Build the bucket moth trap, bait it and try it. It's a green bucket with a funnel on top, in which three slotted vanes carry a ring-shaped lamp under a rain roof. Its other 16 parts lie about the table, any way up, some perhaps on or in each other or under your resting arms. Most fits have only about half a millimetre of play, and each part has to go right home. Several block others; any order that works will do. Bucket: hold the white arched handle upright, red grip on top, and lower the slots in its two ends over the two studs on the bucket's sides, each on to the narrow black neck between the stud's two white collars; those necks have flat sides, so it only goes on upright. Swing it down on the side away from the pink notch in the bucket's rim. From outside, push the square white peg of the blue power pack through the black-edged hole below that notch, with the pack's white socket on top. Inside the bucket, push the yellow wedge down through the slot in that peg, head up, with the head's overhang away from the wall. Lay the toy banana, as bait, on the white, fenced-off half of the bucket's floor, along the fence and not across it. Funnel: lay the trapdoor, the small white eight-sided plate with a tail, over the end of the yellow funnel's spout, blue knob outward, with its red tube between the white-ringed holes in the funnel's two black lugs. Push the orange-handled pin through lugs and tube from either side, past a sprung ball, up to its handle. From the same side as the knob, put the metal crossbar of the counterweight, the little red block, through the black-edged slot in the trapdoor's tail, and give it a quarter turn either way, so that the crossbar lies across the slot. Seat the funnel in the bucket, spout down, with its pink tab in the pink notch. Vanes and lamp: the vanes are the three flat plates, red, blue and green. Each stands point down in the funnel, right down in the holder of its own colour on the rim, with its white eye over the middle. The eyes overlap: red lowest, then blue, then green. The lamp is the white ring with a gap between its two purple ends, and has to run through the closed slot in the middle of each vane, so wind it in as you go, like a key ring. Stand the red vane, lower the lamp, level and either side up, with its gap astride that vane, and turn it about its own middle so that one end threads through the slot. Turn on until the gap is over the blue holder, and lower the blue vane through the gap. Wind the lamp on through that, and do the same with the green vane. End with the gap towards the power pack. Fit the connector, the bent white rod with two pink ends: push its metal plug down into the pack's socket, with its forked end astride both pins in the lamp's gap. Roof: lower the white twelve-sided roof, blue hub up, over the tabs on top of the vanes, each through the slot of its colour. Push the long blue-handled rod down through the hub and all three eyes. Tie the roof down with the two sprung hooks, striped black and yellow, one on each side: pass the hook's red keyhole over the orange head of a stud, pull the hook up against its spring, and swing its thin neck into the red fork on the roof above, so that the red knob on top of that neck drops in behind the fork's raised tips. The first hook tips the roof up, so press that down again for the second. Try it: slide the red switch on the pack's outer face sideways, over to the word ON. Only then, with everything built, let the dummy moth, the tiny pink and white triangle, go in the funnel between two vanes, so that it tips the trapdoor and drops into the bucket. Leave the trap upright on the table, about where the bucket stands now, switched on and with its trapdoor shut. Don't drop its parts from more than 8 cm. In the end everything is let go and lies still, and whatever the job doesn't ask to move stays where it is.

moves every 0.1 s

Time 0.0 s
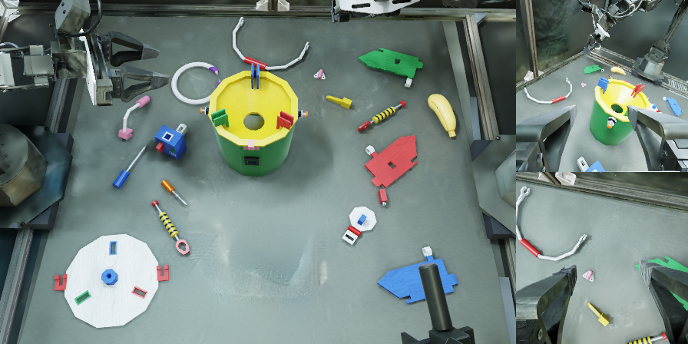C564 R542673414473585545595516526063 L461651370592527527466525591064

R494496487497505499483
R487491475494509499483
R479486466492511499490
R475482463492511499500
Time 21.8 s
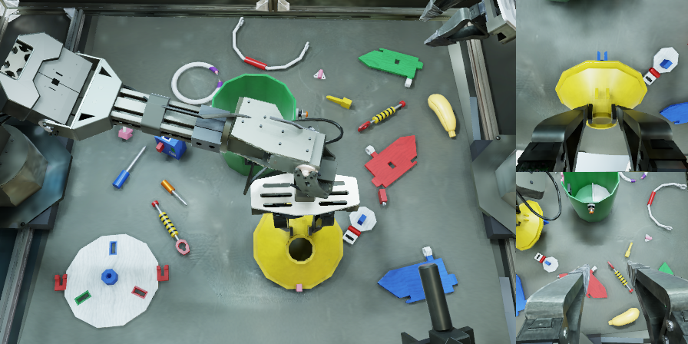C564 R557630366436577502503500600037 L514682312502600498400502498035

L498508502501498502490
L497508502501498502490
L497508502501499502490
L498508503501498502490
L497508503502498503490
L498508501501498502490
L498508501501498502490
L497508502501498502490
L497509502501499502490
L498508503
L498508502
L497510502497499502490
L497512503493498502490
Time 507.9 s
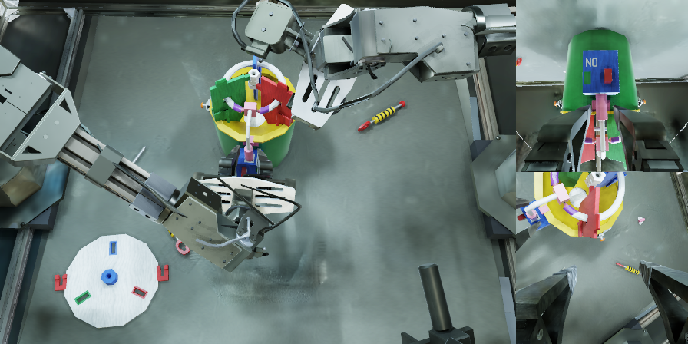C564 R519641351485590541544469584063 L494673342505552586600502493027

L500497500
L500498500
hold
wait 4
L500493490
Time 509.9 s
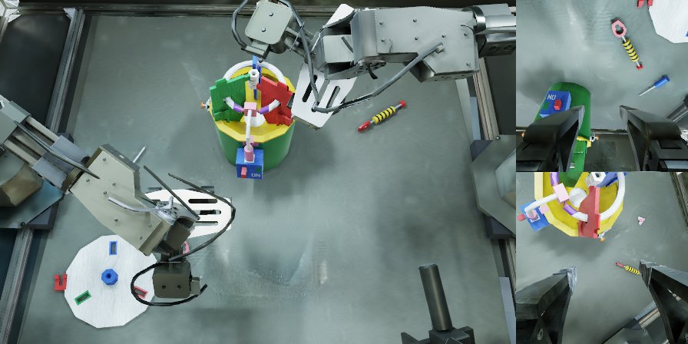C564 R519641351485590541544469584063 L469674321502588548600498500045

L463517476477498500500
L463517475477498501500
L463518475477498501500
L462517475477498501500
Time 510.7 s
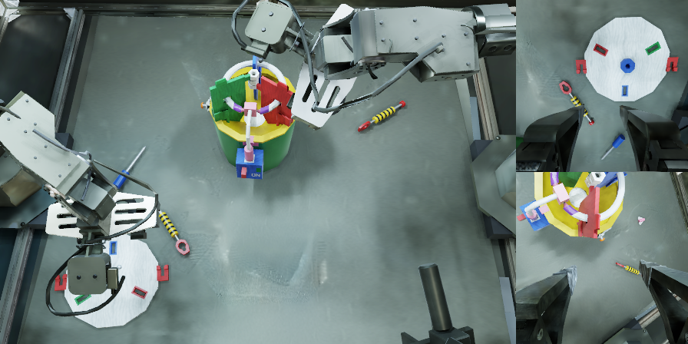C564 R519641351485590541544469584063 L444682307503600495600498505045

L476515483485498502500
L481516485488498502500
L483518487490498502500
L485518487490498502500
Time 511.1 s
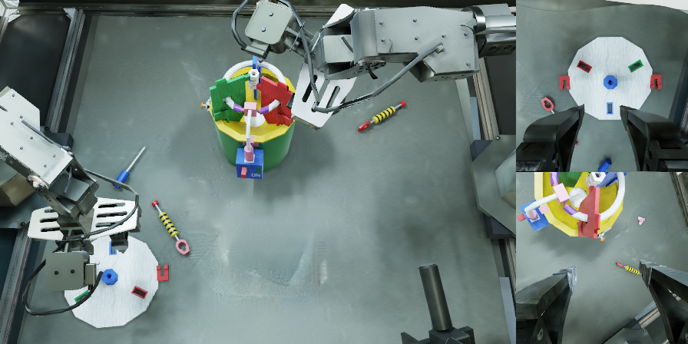C564 R519641351485590541544469584063 L437686303503598480600498507045

L489514489493499502500
L493515492496499502500
L496515494498499502500
L496516494499499503500
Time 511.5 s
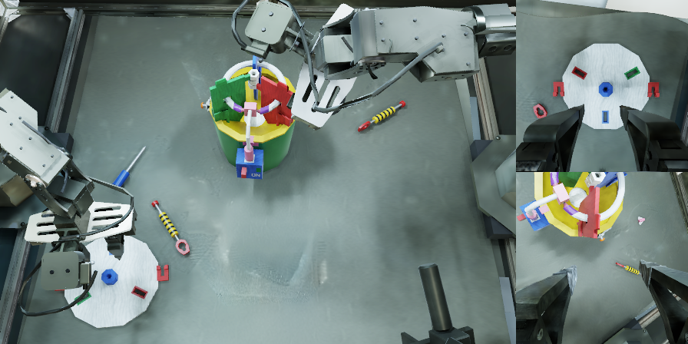C564 R519641351485590541544469584063 L436689301505597475600498509045

L496516494500500503500
L496516494500500503500
L496516495500500503500
L496515495500500503500
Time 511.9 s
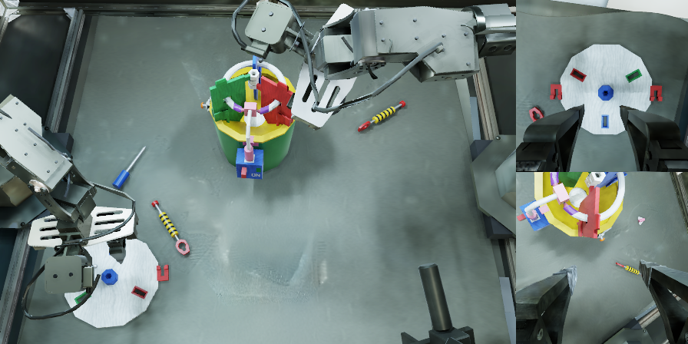C564 R519641351485590541544469584063 L436692300505596474600498509045

L495512496500501503500
L496510496500501503500
L496509497501500503500
L496508497501500503500
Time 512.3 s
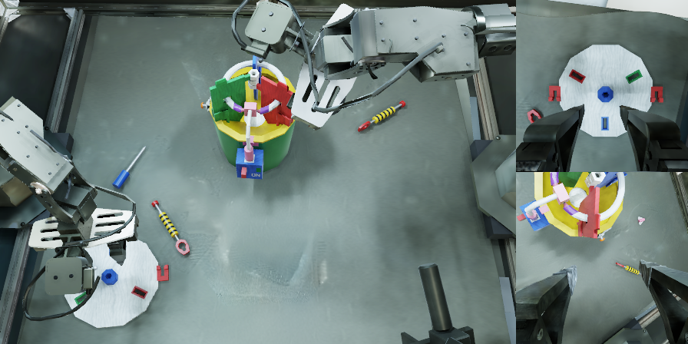C564 R519641351485590541544469584063 L436693300505596474600497508045

L496508498501500503500
L496508497501500503500
L497505498
L498503498
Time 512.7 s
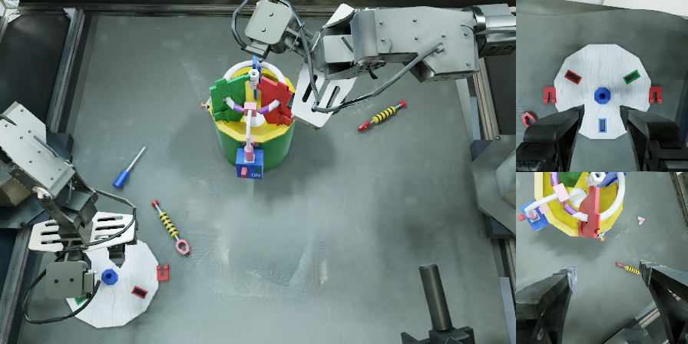C564 R519641351485590541544469584063 L435694300503597474600499508045

hold
hold
hold
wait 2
L500506498
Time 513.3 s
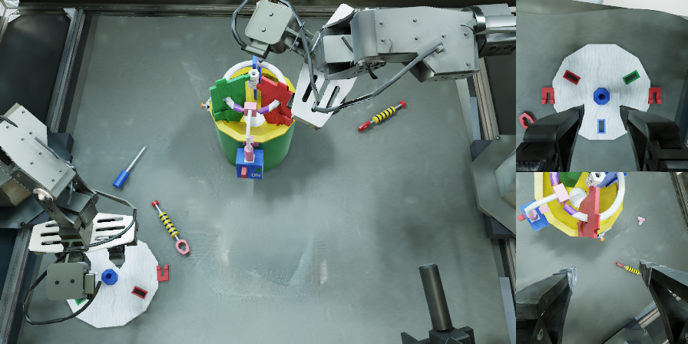C564 R519641351485590541544469584063 L434695300502597475600500508045

L501510496
L500512496
L499509498
L499508499
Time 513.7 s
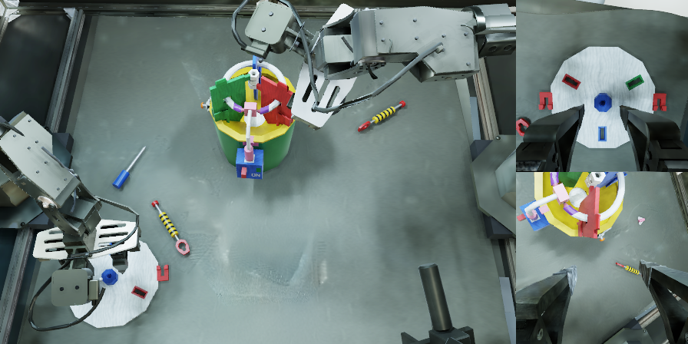C564 R519641351485590541544469584063 L435698298502597474600500509045

L498508499
L498510499
L499510500
L498509500
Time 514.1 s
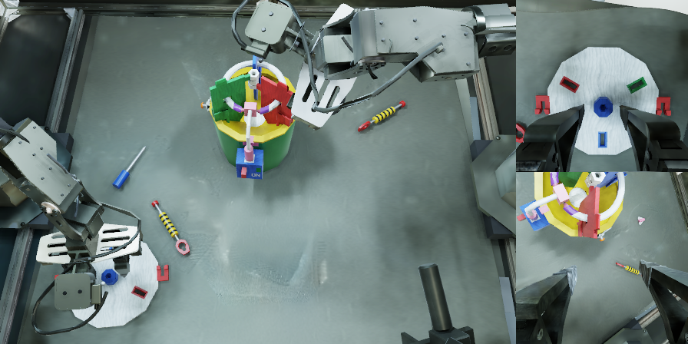C564 R519641351485590541544469584063 L435701297503597474600500509045

L498507500
L498505500
L498503501
L499501502
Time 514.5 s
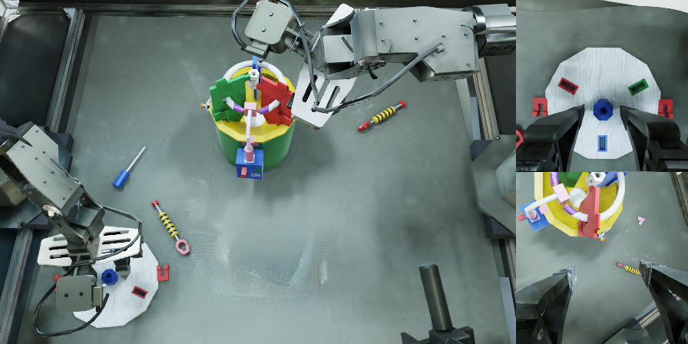C564 R519641351485590541544469584063 L435702297503597474600500509045

L498501502
L498501502
L498501502
L499501502
L500499501
hold
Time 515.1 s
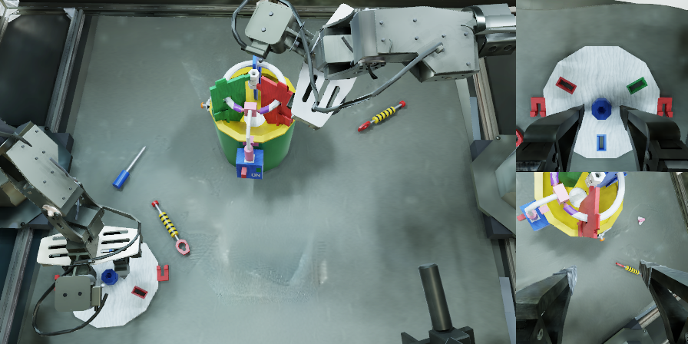C564 R519641351485590541544469584063 L435702297502597475600500508045

hold
L500500500499500500460
L500500500499500500460
L501500500500499500469
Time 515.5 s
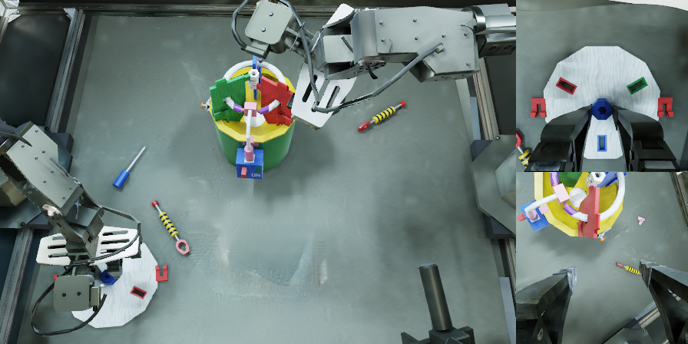C564 R519641351485590541544469584063 L434702297502597474600500508024

L501499500500499500477
L500500501500499500477
L500500500500499500477
hold
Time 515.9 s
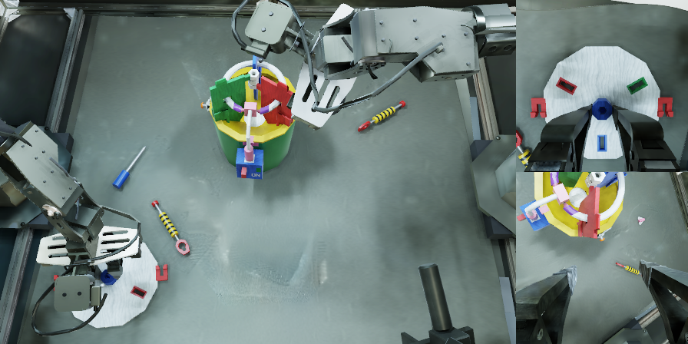C564 R519641351485590541544469584063 L434702297502597474600500508024

hold
hold
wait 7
L500485500
L502470500499500499490
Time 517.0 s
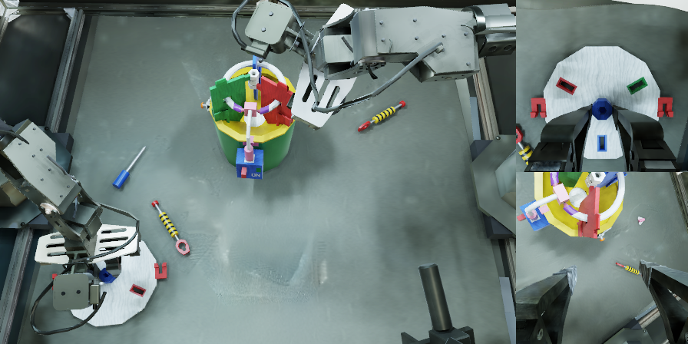C564 R519641351485590541544469584063 L434700298502597475600501509024

L503473498
L507469498496500495490
L508463499495499493490
L510456500493499490490
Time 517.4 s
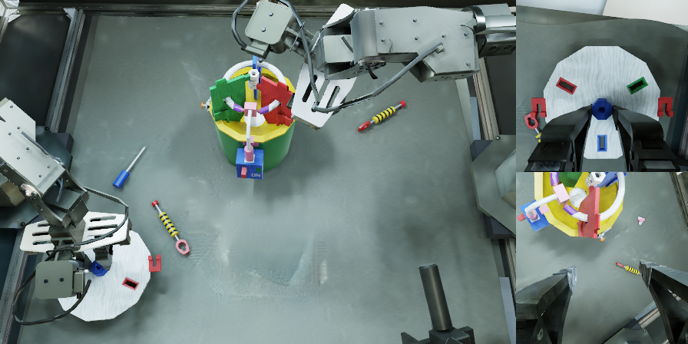C564 R519641351485590541544469584063 L434690298506596471600496508024

L509469499495499493490
L510468500494499492490
L509463501494499490490
L510455501492499487490
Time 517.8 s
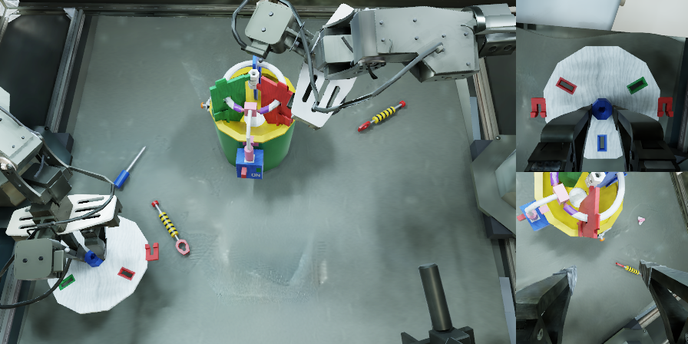C564 R519641351485590541544469584063 L435679299516592465599487510024

L512453501492499486490
L513453503493498486490
L513453504493498486490
L515455507495498488490
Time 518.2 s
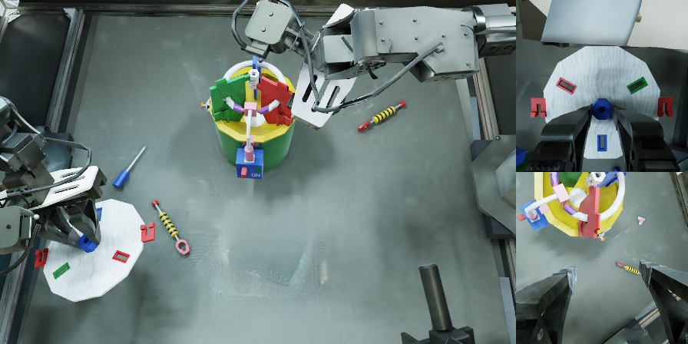C564 R519641351485590541544469584063 L438665301530585458595473513024

L518456510497497490490
L520456512498497491490
L515468508498498494490
L517471511500497497490
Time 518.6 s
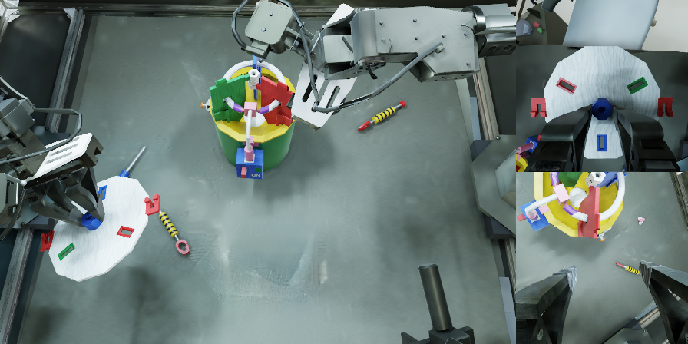C564 R519641351485590541544469584063 L442653305539582457592465516024

L520469515501497498490
L525465519502496498490
L519474513501497498490
L519476514502498500490
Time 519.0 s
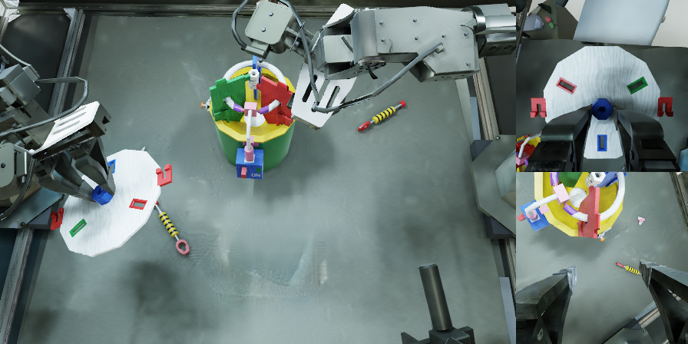C564 R519641351485590541544469584063 L447645311542582461591463518024

L523476518504498502490
L527472525504497503490
L520479517503498502490
L521481518503498503490
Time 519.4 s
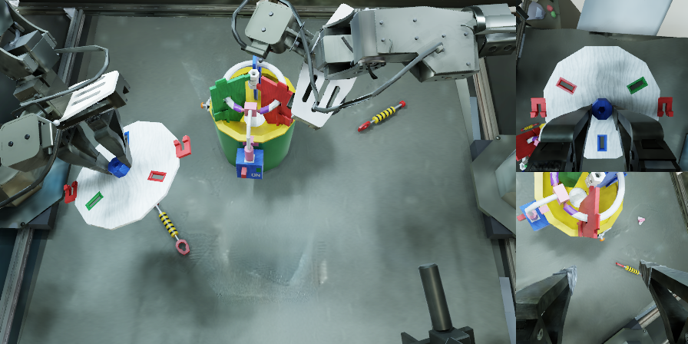C564 R519641351485590541544469584063 L454639318539586466592465519024

L524481521503500504490
L529478528504499506490
L522483520502499504490
L521484518502500504490
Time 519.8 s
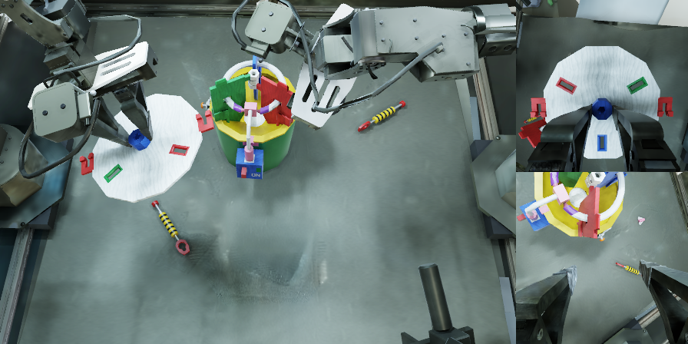C564 R519641351485590541544469584063 L461634325534589470594471517024

L524484522503502505490
L529481529503502506490
L521485521502501504490
R504499499505499501500 L521485521502502503490
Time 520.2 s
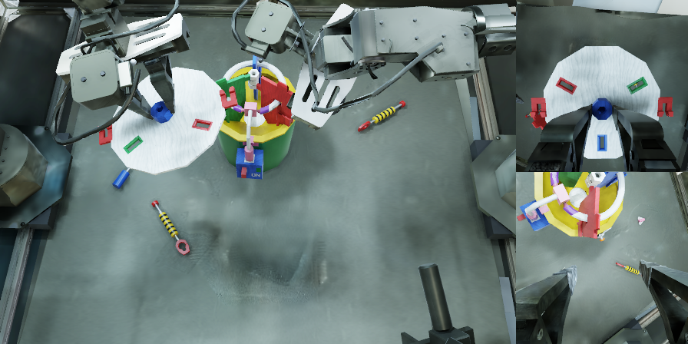C564 R519641352485590542544468584063 L468630333527593473596477514024

R508498498509498502500 L525484523502504504490
R511495495513496503500 L529482529502504505490
R508495494509496503500 L521486522501502503490
R508496495510497503500 L521487522501503502490
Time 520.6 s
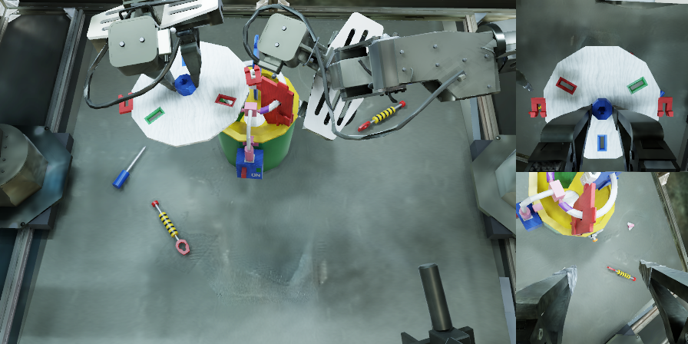C564 R521640350481584551543460581063 L476626341520595475598482510024

R509496497512497503500 L524486524501505502490
R512495496514497503500 L528485530502506503490
R508497495509497502500 L520487521501504502490
R507497497510497502500 L520490522501504501490
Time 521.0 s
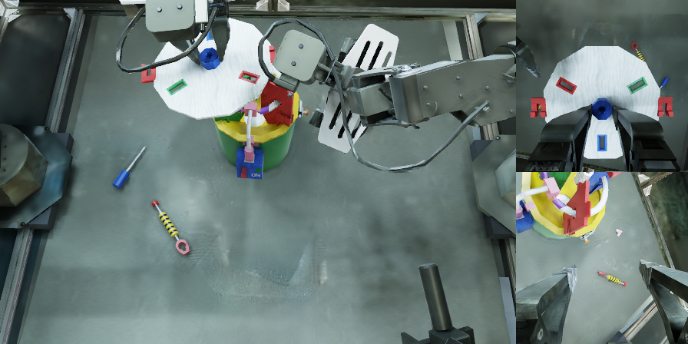C564 R524639349477577560541452577063 L483624348514596475599486505024

R508496498513497503500 L523490525502506501490
R508495496514496503500 L524492528502507502490
R506494494517495503500 L521496527501506502490
R504493495520496504500 L518502523501505502490
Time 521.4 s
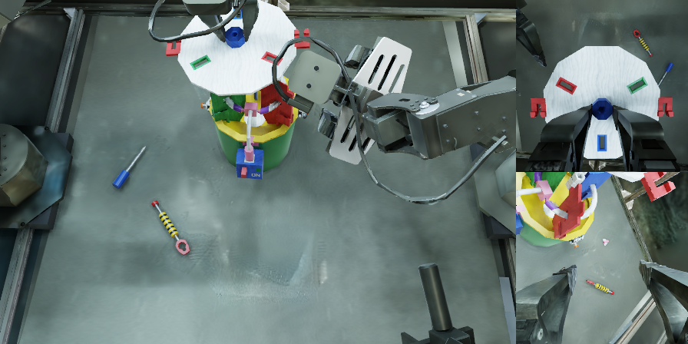C564 R526637348471563572540440569063 L492623357508597476599491496024

R498491493521495505500 L515513519499505504490
R493490492522494505500 L513524516498504507490
R494494494515496503500 L507516510499503505490
R488495494515497502500 L504516507499502503490
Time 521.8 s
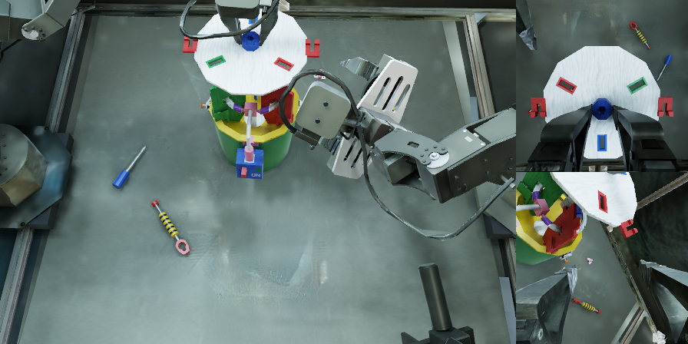C564 R524634346464546581540429558063 L496631362499597475600499492024

R483494494515497503500 L503515505500502501490
R483494494514497503500 L502518505
R483493493512497503500 L500515504
R484493493511497503500 L499508503
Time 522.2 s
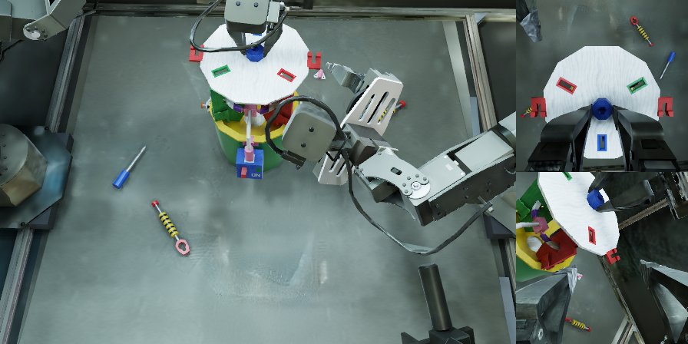C564 R519633345461534586539422549063 L497638363496597475600501491024

R486492494509498504500 L498501501
R487493494508498504500 L498496501
R489494494507498503500 L497493502
R490495495506499503500 L497493501
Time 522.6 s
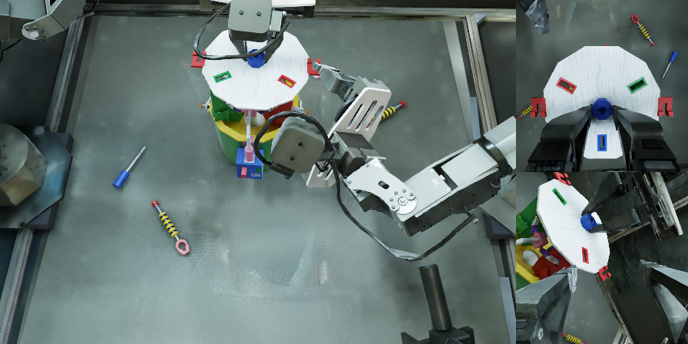C564 R515631344458524588540418542063 L497642363496597475600502491024

R494496495504499502500 L497491502
R497496496 L497493501
R498497496 L497496502
R499498496 L497494502
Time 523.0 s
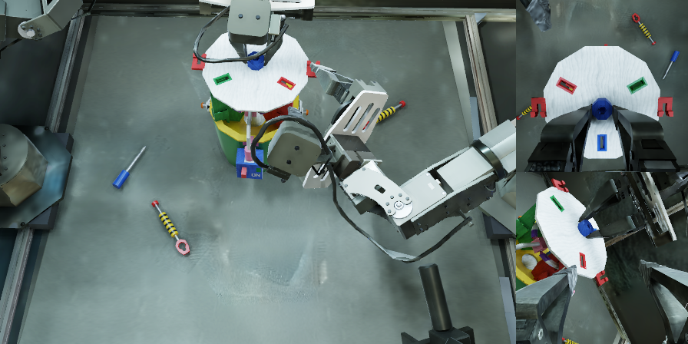C564 R513631344457522588540418540063 L497643363496597475600502491024

R499498496 L498494502
R499497496 L497493501
R499498498 L497493502
L497492501
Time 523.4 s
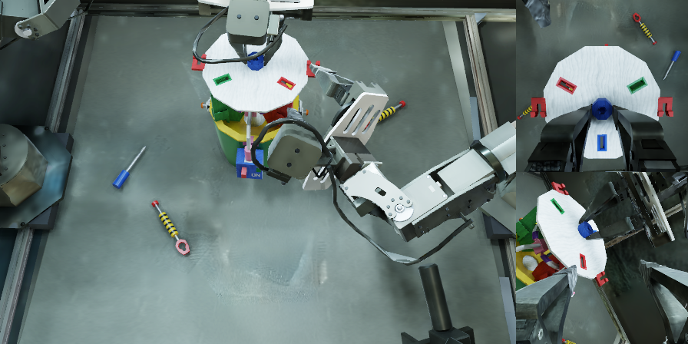C564 R513630343457521588541418539063 L497643363497597475600501491024

L497493501
L498493501
L498494501
L499496500
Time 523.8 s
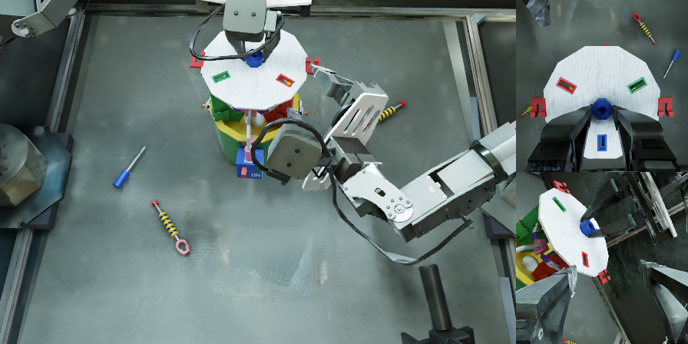C564 R513630343457521588541418539063 L497642363498597475600500491024

L500497500
L500498500
hold
L501498499
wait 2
L500501500
L500502500
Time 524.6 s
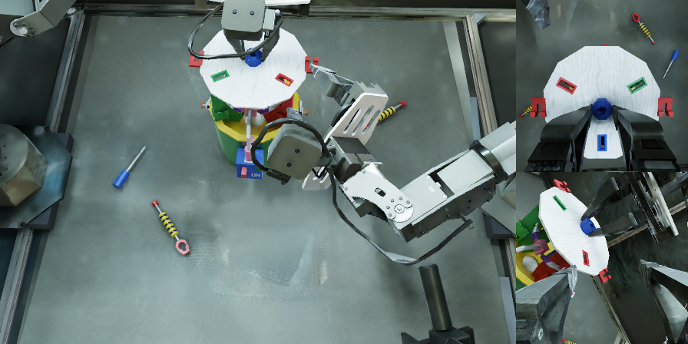C564 R513630343457521588541418539063 L497642363498597475600500491024

L500503500
L500504501
L500503500
L499504501
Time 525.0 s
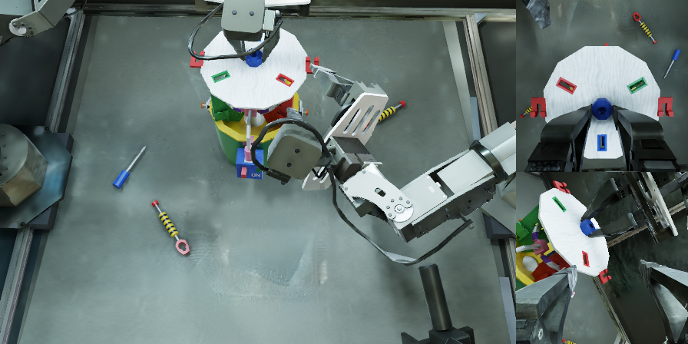C564 R513630343457521588541418539063 L497642363498597475600499491024

L499504501
L499502501
L499502501
L499503501
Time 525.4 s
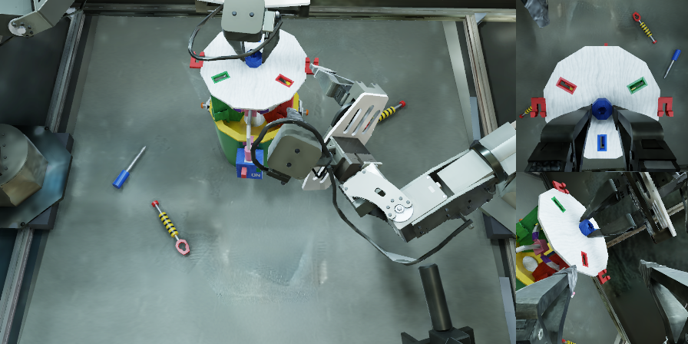C564 R513630343457521588541418539063 L497643363498597475600500491024

L499504500
L500503501
L500502501
L500502501
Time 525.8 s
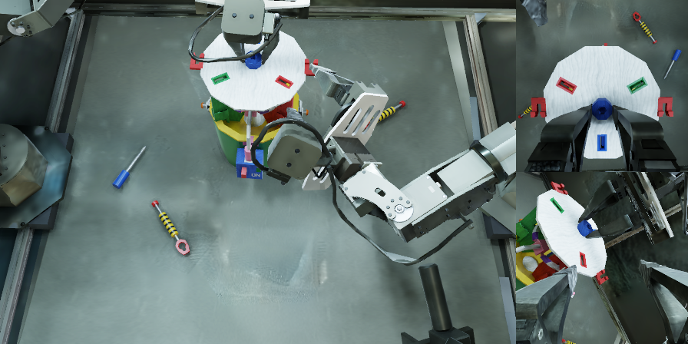C564 R513630343457521588541418539063 L497643363498597475600500491024

L500503501
L500503500
L500504501
L500504501
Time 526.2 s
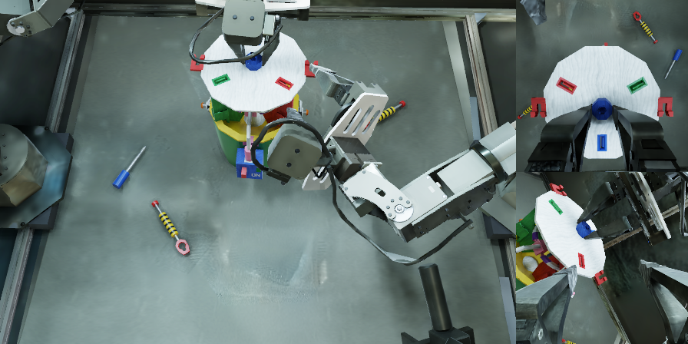C564 R513630343457521588541418539063 L497644363498597475600500491024

L499504500
L499504501
L499504501
L500504500
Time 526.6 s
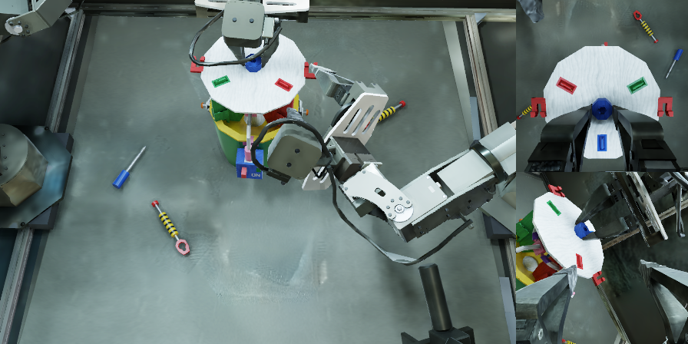C564 R513630343457521588541418539063 L497645364498597475600500491024

L500505500
L500504500
L500502500
hold
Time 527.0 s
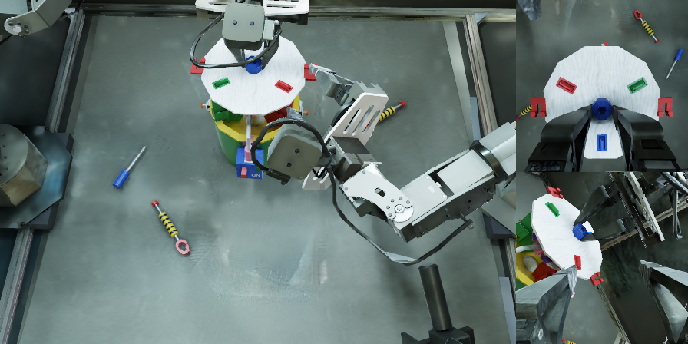C564 R513630343457521588541418539063 L497646364498597475600500491024

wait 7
L500501500500500501515
L500501500500500501515
L500502499499501501512
hold
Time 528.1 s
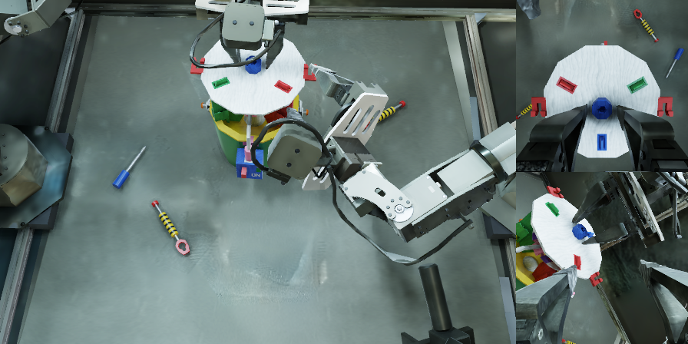C564 R513630343457521588541418539063 L496646364498597475600500491037

hold
hold
hold
hold
hold
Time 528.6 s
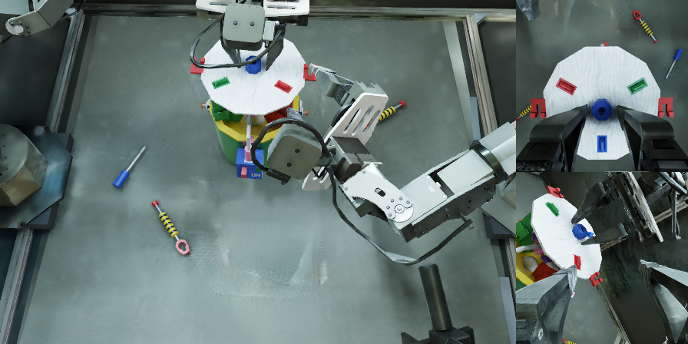C564 R513630343457521588541418539063 L496647363497597474600500491037

hold
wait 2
L499488504501499500500
L499477507
L495475506502500499500
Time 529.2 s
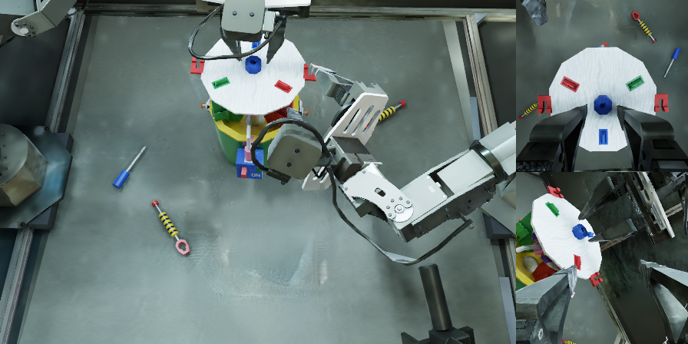C564 R513630343457521588541418539063 L496642364497597475599500489037

L490480505503500499500
L479485497507502497500
L469485491510504496500
R507498505496499500500 L462491485512506496500
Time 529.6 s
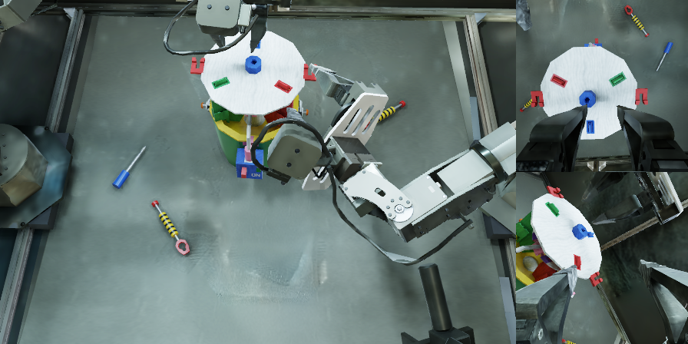C564 R513630343457521588541418540063 L489638364500598483599498487037

R514494509491497500500 L460500480512506497500
R520493514488495499500 L460504479512506497500
R515496512492497499500 L473503487508504498500
R516498514492497498500 L474508488507504499500
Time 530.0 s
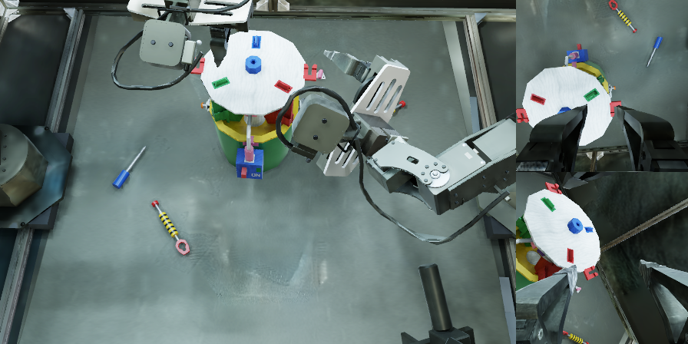C564 R518627345453529583540423550063 L479637358503600493598495481037

R518498515490496498500 L469515487509505499500
R522495519488495498500 L464517483511506498500
R516498514492497499500 L476513486507504499500
R516501514492497498500 L477518489507503500500
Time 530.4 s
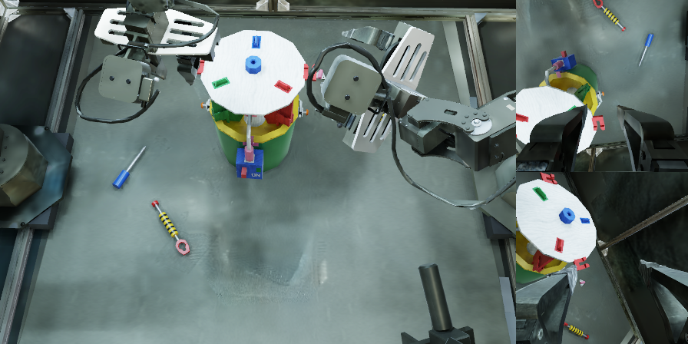C564 R524624350448540576536430562063 L469641354506600503597495474037

R518503514490496497500 L473524490508503500500
R522500518487495497500 L468528486509505499500
R515502515491498498500 L478521489506504500500
R515505513491497497500 L480523492506503500500
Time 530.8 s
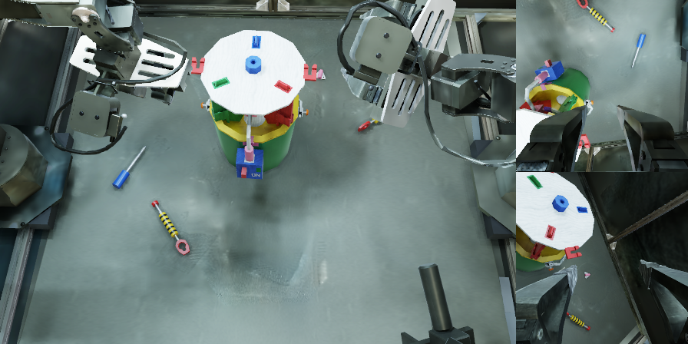C564 R530623355446549569533437571063 L461647350509599510595495470037

R517508513490496496500 L477529493507503500500
R521507516487496496500 L473535490509505500500
R514507512491498497500 L481525492506504500500
R514508510491497498500 L482527493506504500500
